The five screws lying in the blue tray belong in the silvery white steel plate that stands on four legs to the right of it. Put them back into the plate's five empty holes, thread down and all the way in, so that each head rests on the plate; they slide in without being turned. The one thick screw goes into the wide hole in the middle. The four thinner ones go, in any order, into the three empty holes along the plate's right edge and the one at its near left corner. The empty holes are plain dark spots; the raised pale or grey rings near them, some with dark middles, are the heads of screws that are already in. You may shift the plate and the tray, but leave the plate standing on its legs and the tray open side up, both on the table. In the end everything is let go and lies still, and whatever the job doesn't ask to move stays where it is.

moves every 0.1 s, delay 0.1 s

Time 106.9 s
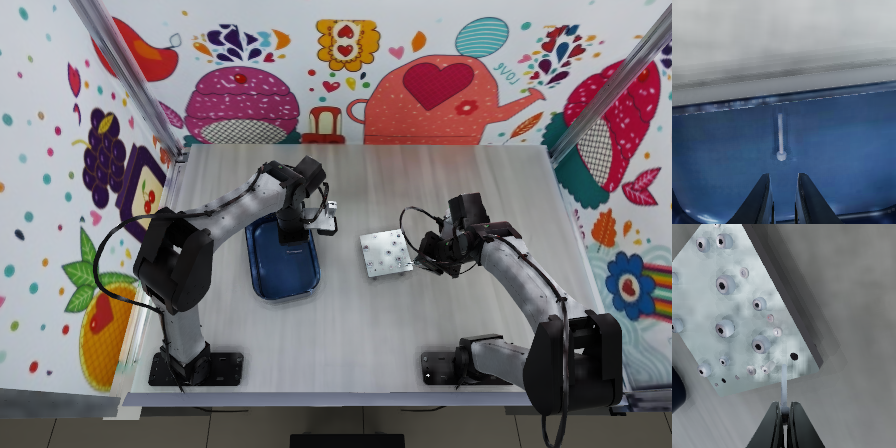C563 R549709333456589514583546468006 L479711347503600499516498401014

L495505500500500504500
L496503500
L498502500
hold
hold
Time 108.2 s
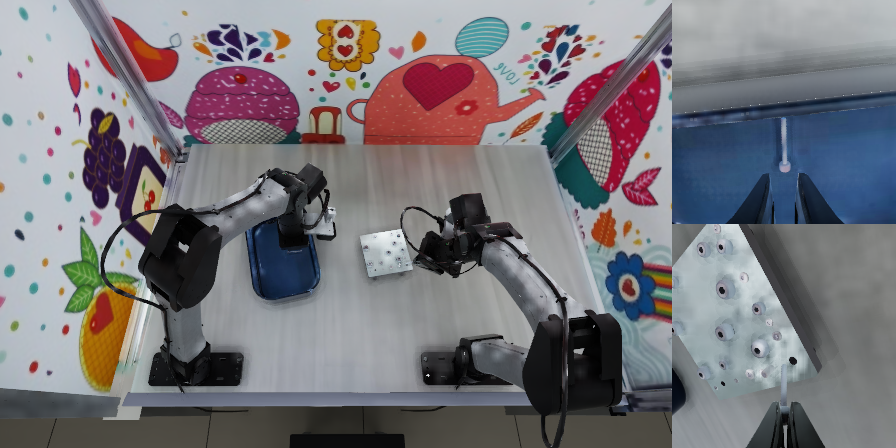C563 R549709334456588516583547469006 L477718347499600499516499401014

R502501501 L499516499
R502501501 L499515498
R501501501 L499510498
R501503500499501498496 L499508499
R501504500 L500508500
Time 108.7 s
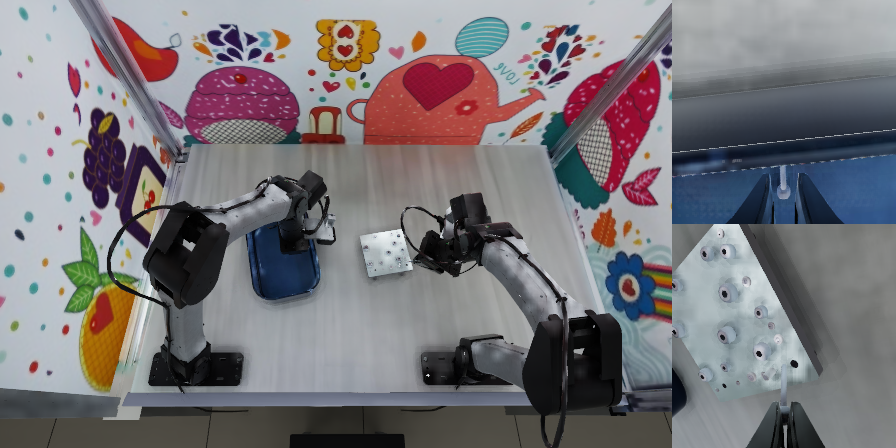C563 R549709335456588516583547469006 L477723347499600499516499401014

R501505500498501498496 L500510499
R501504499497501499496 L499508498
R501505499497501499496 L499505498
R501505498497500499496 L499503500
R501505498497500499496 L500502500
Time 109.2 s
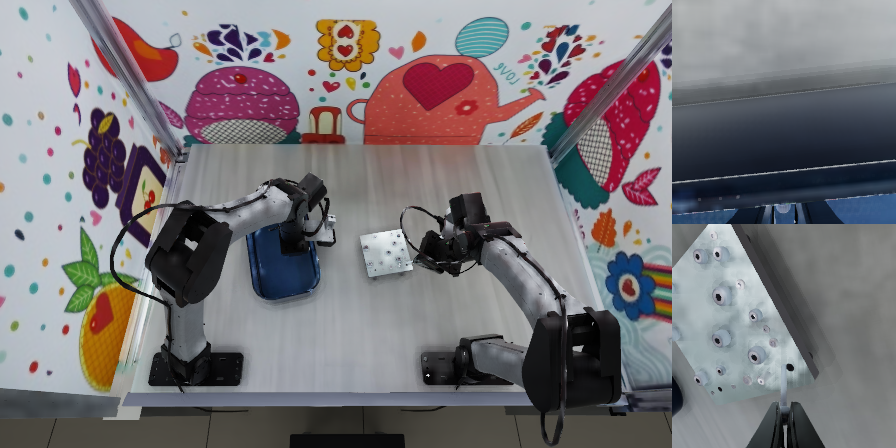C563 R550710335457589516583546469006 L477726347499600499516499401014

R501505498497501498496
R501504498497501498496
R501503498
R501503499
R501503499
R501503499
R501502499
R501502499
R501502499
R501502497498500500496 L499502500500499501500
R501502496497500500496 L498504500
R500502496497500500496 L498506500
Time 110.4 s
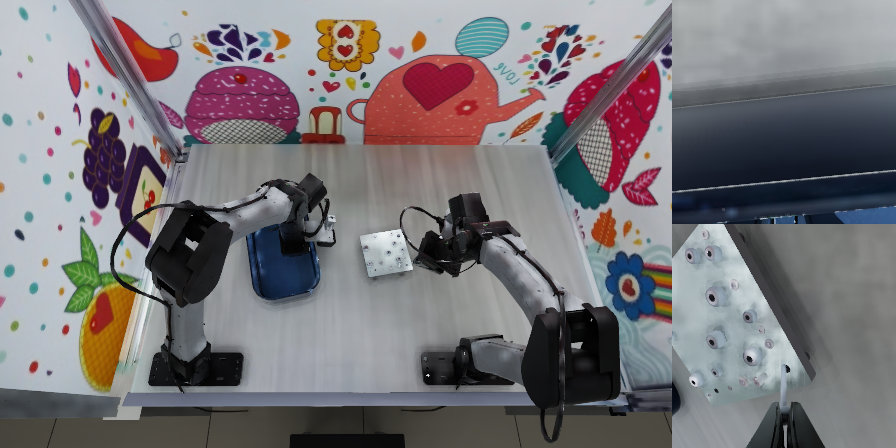C563 R550711335457589514583545468006 L477726347499600499516499401014

R500502497 L499506500499500501500
R501504497497500496496 L499506500
R502505497497500492496 L499506501499500501500
R503505498495501487496 L500503501
R503506498494501482496 L500503501
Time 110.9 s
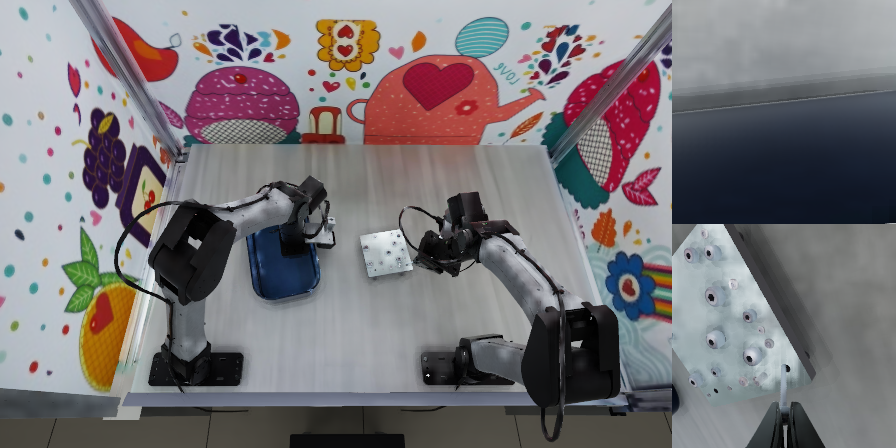C563 R550711334459590513584543468006 L477728347498600498517498401014

R502504502494501480496 L500503501
R501502504495502478496 L500503501
R499502505495502479496 L500503501499500501486
R498502507496503480496 L500503501499500501486
R497501507498503483496 L500503500
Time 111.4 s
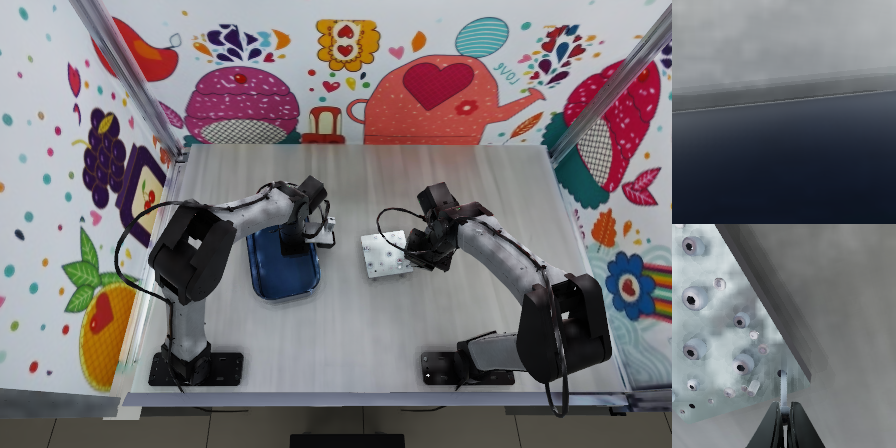C563 R548713334481598502592518467006 L476728347498600499517499401003

R496500508499503486496 L500503500
R494498509500502487496 L500503500
R494497509501502491496 L500503500
R495499508502502495496 L500503500
R495501508503502498496 L500503500
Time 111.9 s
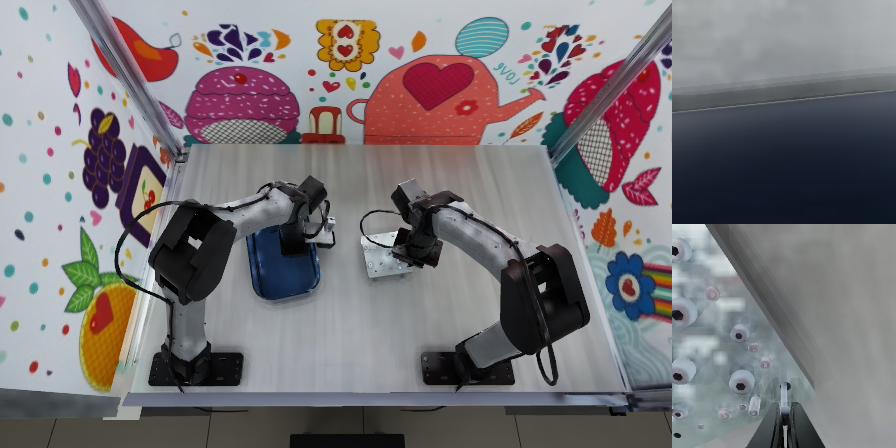C563 R546715335498600496594501465006 L476728347498600499517499401003

R495503507503501499496 L500503500
R495504506 L500503500
R496502505 L500503500
R497504503 L500503500
R498507502 L500503500
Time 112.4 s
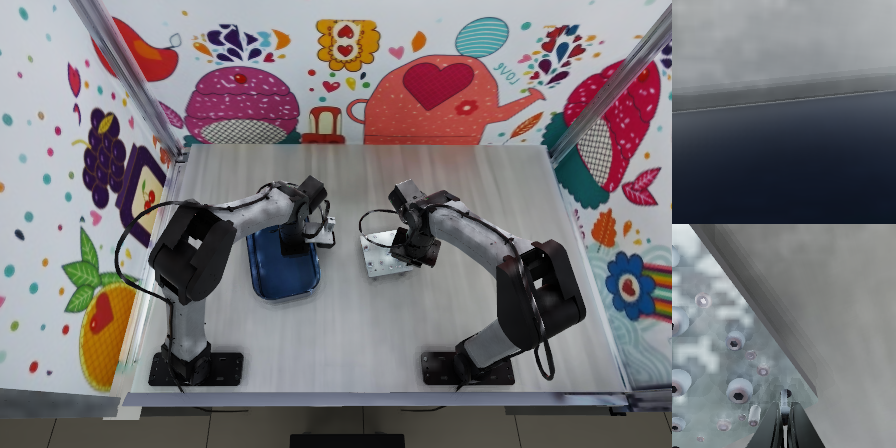C563 R546716336499600497593500464006 L476728347498600499517499401003

R498507501 L500503500
R498508499 L500503500
R498508499 L500503500
R499507499 L500503500
R499505499 L500503500
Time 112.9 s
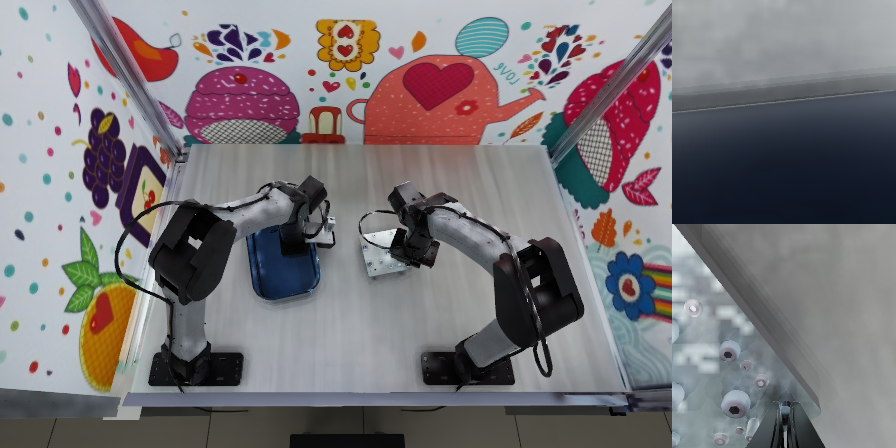C563 R546719336499600498593500464006 L476728347498600499517499401003

R498503499 L500503500
R499502499 L500503500
R499502499 L500503500
R499502499 L500503500
R499502499 L500503500
R499501499 L500503500
R499501499 L500503500
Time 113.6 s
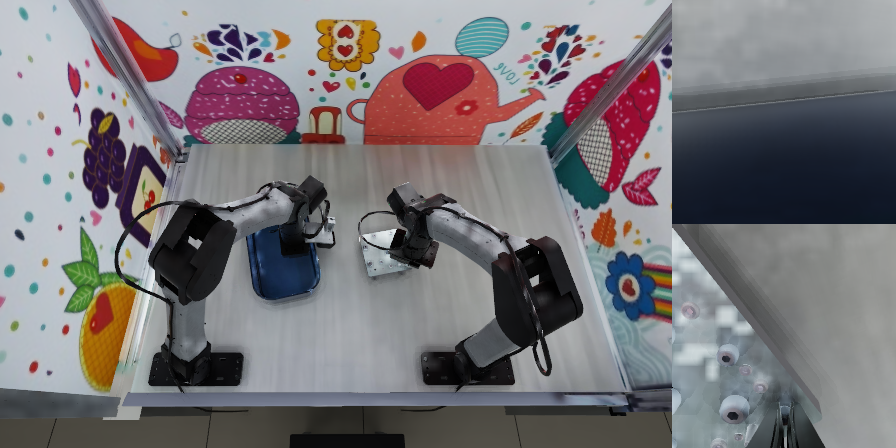C563 R545719336500600498593500464006 L476728347498600499517499401003

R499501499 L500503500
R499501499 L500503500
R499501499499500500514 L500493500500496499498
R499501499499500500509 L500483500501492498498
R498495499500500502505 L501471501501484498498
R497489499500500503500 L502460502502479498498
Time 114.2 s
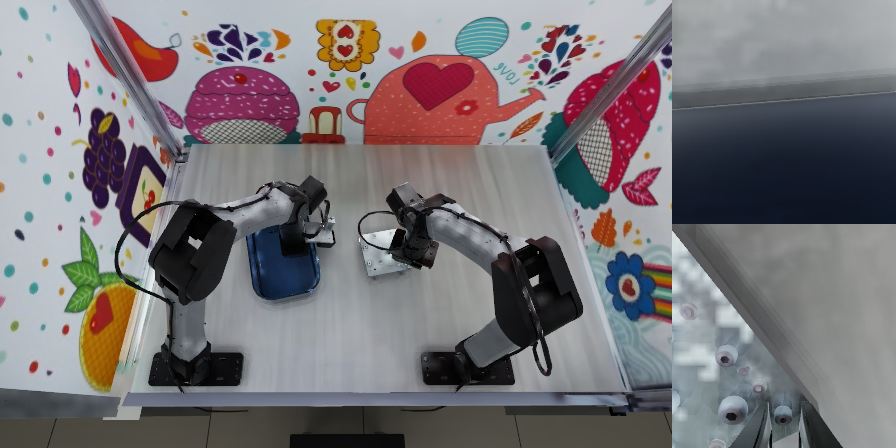C563 R545719337500600499593499464015 L476728346497600497521498402003

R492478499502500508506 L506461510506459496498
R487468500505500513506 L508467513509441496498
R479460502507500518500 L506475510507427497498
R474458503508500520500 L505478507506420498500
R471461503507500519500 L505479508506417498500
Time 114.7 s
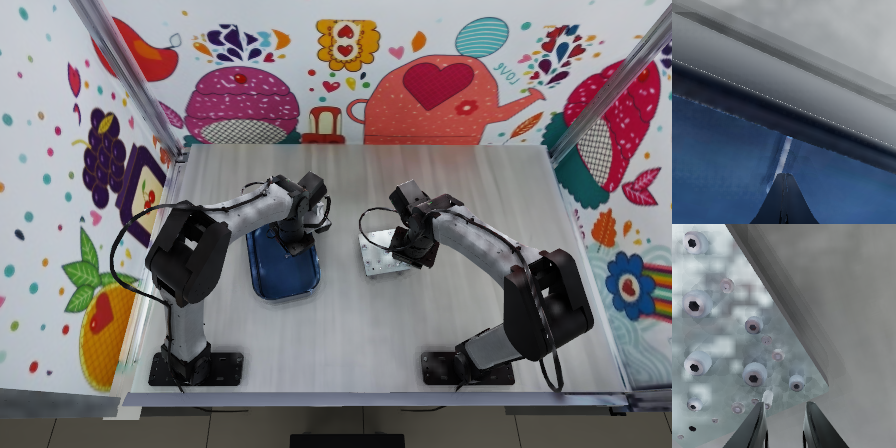C563 R542714336490600502593510464019 L476724346496600496571500429000

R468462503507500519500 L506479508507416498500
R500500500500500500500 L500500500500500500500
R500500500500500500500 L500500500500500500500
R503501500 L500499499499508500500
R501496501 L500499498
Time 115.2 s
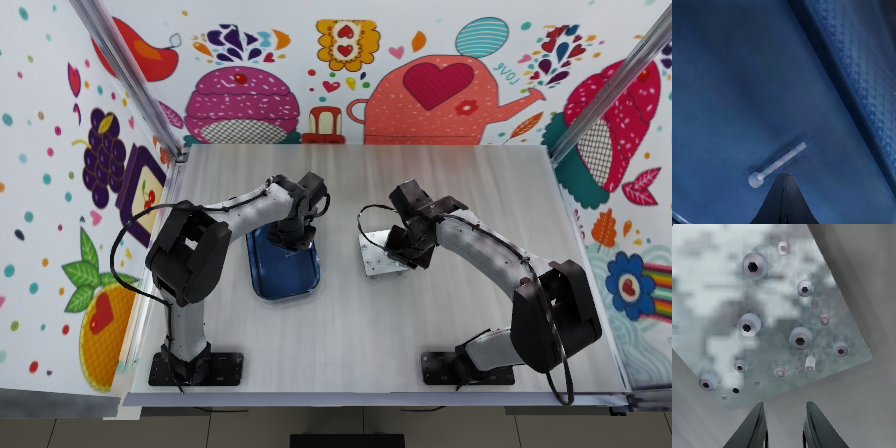C563 R537711335481598503592519465019 L476724346495600496596503471000

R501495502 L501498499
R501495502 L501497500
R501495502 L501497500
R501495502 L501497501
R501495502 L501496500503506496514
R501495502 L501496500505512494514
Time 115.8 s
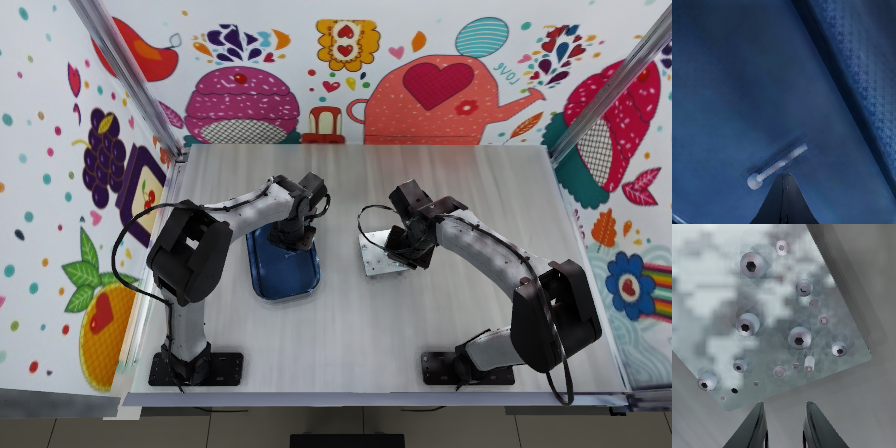C563 R537711335481598503592519465019 L476724346495600495596503472002

R501495502 L500495499504530494510
R501495502 L501488501504546494500
R500496502 L502486504503558494500
R500497501 L502487503503564495500
R500498501 L502491503503552496500
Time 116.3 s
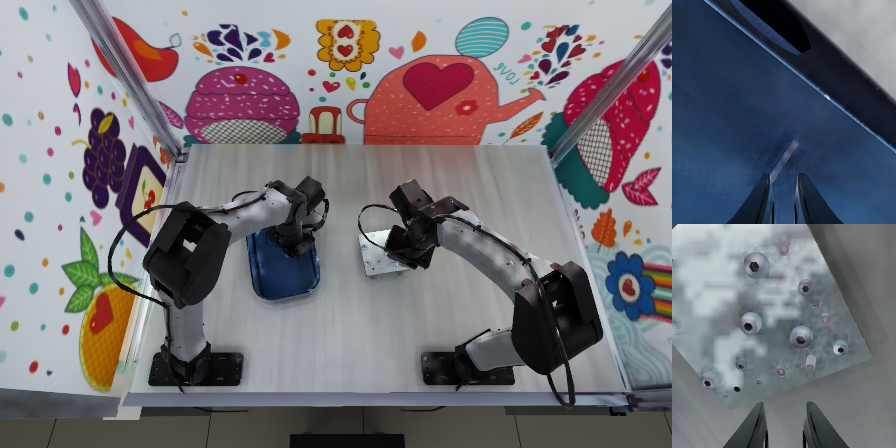C563 R537710335481598504592519465019 L475726344497600497576500435013

R500498501 L502493503503538496500
R500498501 L501494503503523496500
R499498502 L501494502503513497500
R499499502 L501493502502508497500
R499499502 L501492502502505497500
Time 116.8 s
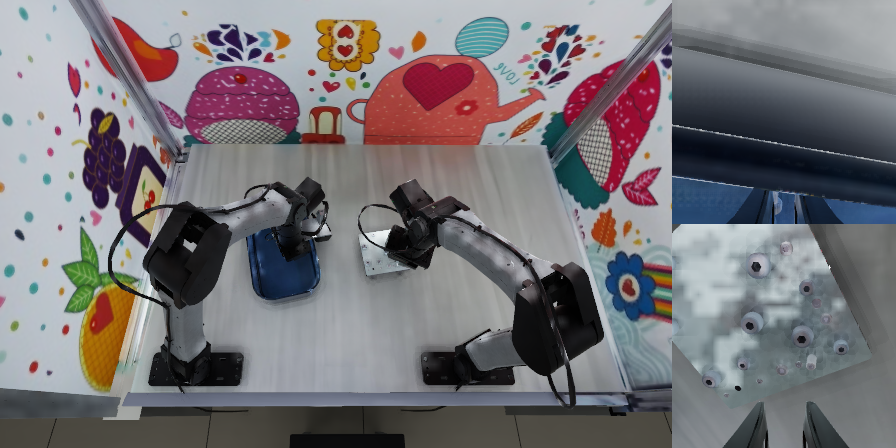C563 R537710335481598504592520465019 L475727345497600497547499412013

L501492503503503497500
L501492503503502497500
L501492503502502497500
L501491502502501497500
L502492502502501497500
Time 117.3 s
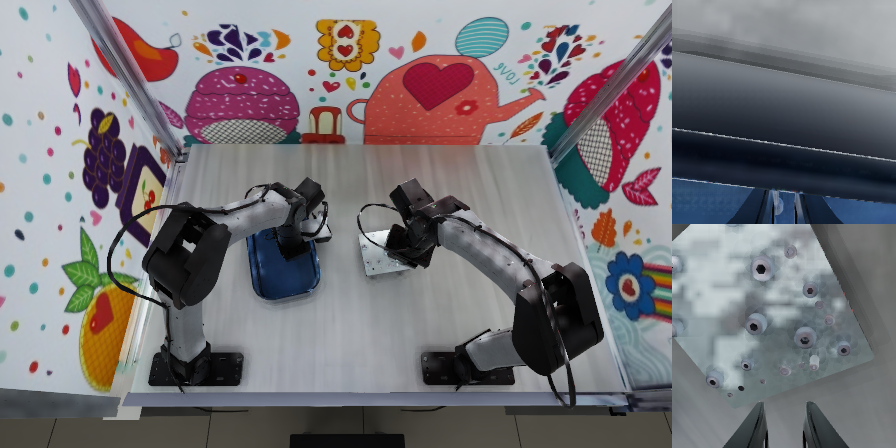C563 R537709335480598505592520466019 L475726345498600498544499410013

L501495501
hold
hold
hold
hold
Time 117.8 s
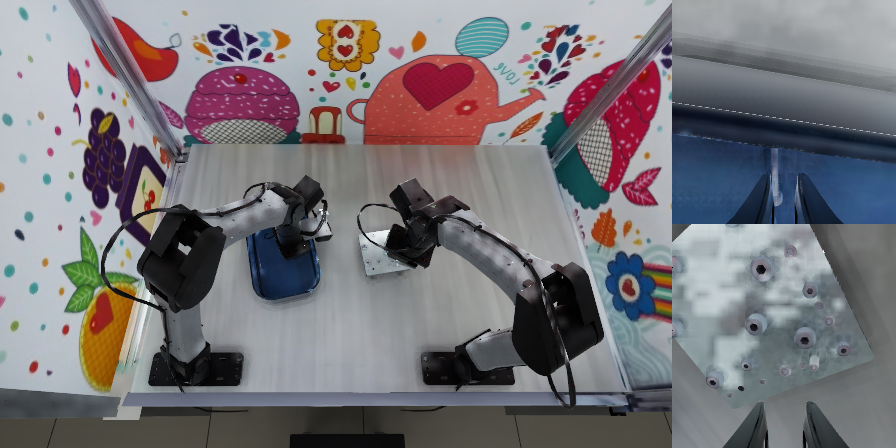C563 R537709335480598505592520466019 L476725345500600499543499410013

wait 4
L500504502501500501500
L499506504501501502500
L498506503
L498509502500501503500
L497512502499500504500
L496513500498500504500
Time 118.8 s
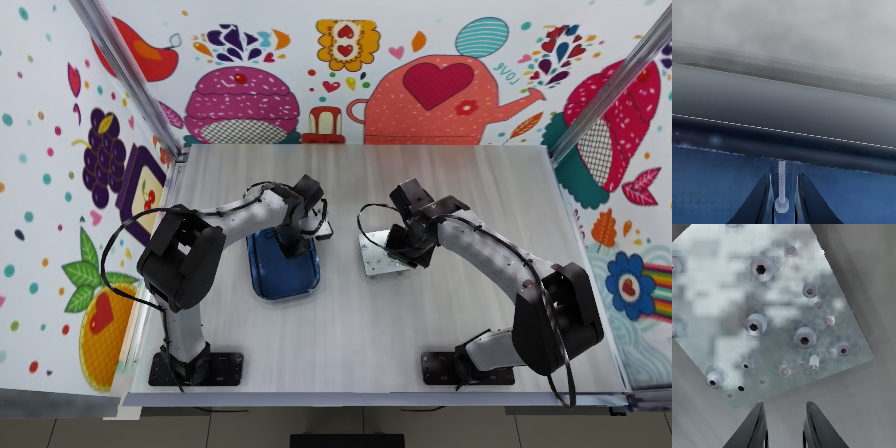C563 R537709335480598505592520466019 L476725346502600501543500410013

L496515499497500504500
L496517499497500504500
L496516499497500504500
L496513499498500504500
L495512499498500504500
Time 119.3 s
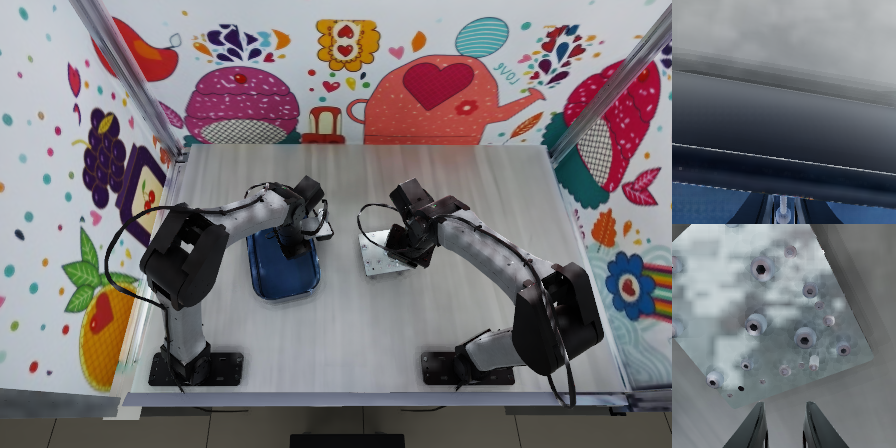C563 R537709335480598505592520466019 L477726346501600501543500410013

L495511499498500504500
L495511498498500504486
L495511498498500504486
L496509499498500504500
L497508499498500503500
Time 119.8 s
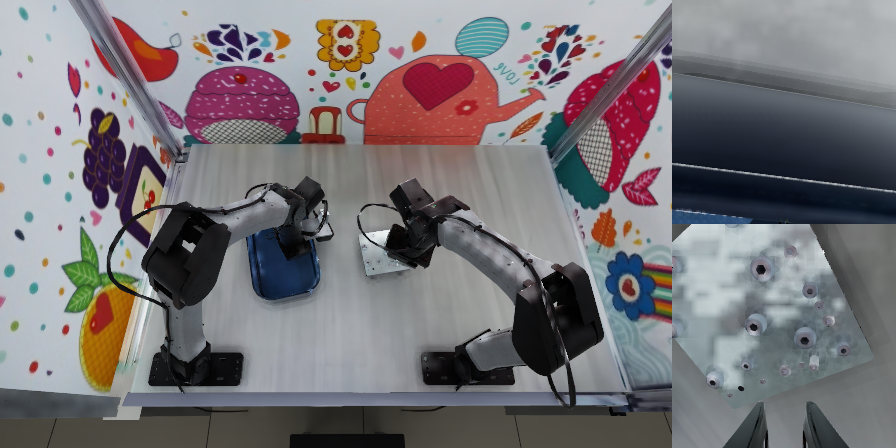C563 R537709335480598505592520466019 L476727346501600500543500410000

L497507499499500503500
L497507499498500503500
L497507499498500503500
L497507499499500503500
L497507499499500503500
L497507499498500503500
L497507499498500503500
L497507499499500503500
L497507499499500503500
L497507499498500503500
L497507499498500503519
L497507499499500503519
L497507499499500503513
L498504500
L498503500
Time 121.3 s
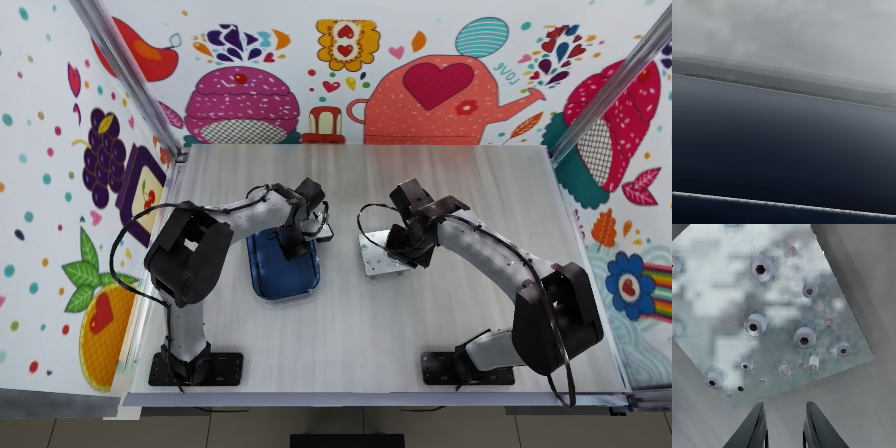C563 R537709335480598505592520465019 L476728346500600499543499410018

L498503500
L498505500
L498507500
L498507500
L498507500
L498507499
L498506499
L498506499
L498507499
L498507500
L497507499
L498507499
L498507499
L498507499
L498506499
L498506499499500502482
L498507499499500502481
L498507498498500502495
L498507497
L498507498
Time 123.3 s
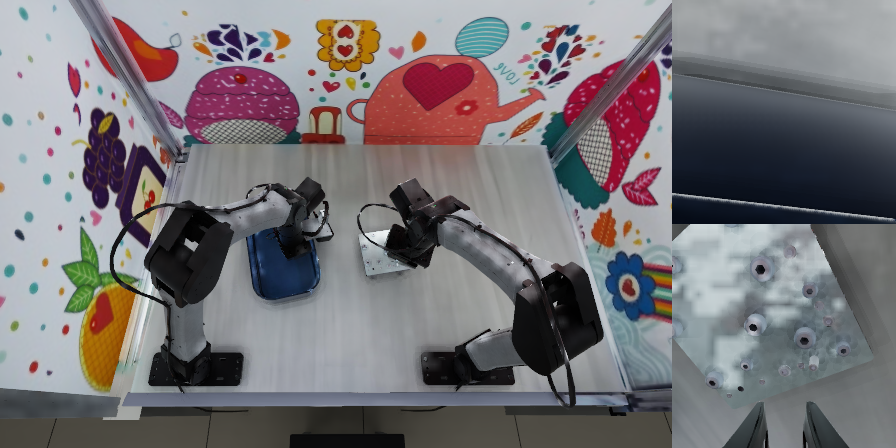C563 R537709335481598505592520465019 L476728346499600500543500410002

L499507498
L498506498
L498506498
L498507498
L498506498
L498506498
L498506498
L498506498
L499507498
R499493500500500501500 L500499500500500500498
R498486500501500503500 L501492502502500499498
R492477501503500508500 L502488503504500498498
R486469501505500513500 L503483505505500497498
R478464501507500517500 L503473504502496498498
R473464500507500519500 L503463504499492499498
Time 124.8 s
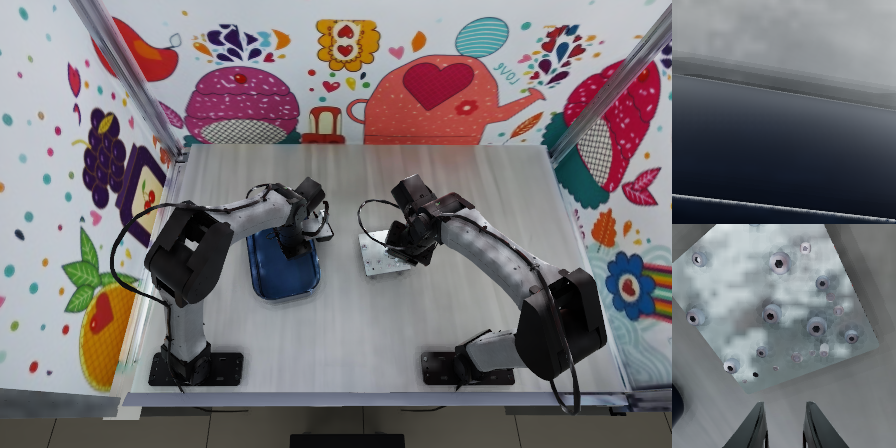C563 R535704335476597507591525466019 L476728346498600499543500410002

R468470499506501519500 L506452508501485498498
R463473500505501519500 L509449513505478496498
R460476497505500519500 L507461510506458496498
R459478496504500520500 L507471509507440497498
R460481495504500519500 L506476507507426497498
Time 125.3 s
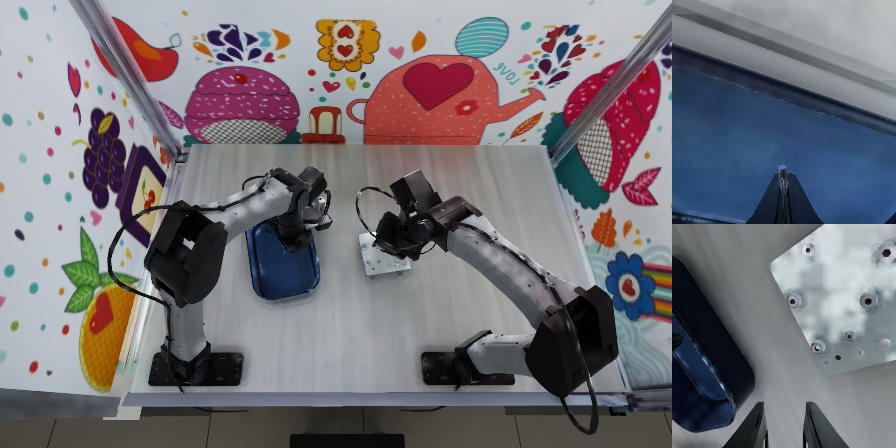C563 R524694338457589517583547470019 L476719346495600495564499423002

R462488492502500518500 L506477507508420497498
R463496490500500517500 L506477506507416498498
R464500490499500516500 L506477506507415498498
R465503490499500516500 L506477507508414498498
R466507491499500515500 L506478507508413498498
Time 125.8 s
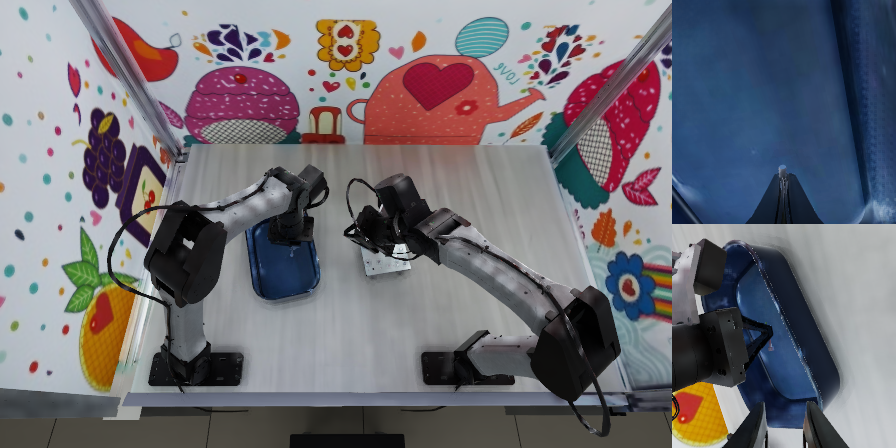C563 R507688341437573527569569477019 L476719347495600495600505508002

R467514491498500514500 L507474506503434490498
R467518492497499513500 L508470506499454483498
R469522492495499507500 L509465505496471476498
R473523493494499503500 L511465502495481474498
R481519493495499500500 L514468501497489478498
